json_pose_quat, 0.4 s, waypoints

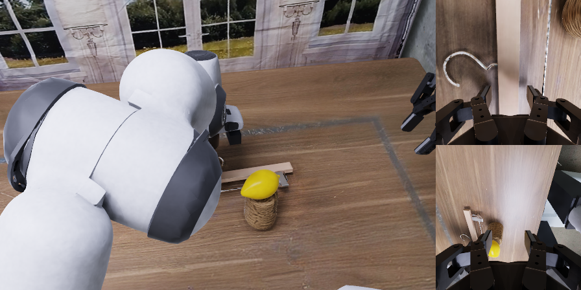R 340 -412 313, 0 37 -93, -100 0 0, 45. L 515 -58 25, -19 2 -98, -98 -2 19, 50. Camera -89 13 879, 63 -11 -77, -17 -99 0
{"right": {"position": [0.340, -0.412, 0.313], "rotation": [0.134, -0.694, 0.695, 0.133], "gripper": 0.045}, "left": {"position": [0.515, -0.058, 0.025], "rotation": [0.061, 0.710, -0.697, -0.075], "gripper": 0.050}}

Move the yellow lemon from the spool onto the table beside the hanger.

{"right": {"position": [0.340, -0.411, 0.313], "rotation": [0.134, -0.694, 0.694, 0.134]}, "left": {"position": [0.527, -0.062, 0.170], "rotation": [0.049, 0.740, -0.668, -0.056]}}
